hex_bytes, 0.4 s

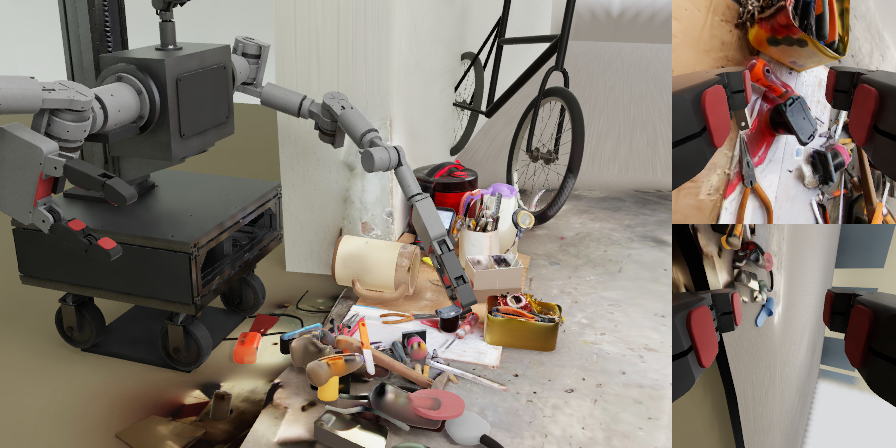R -423 493 1345, 88 36 -29, 35 -93 -11, 106. L 332 844 1703, 37 72 -58, -11 -59 -80, 105. Camera 904, 0 34 94, 100 0 0

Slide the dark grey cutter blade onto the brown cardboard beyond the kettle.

8008008008008008000007F27CA7D57E27D6885000
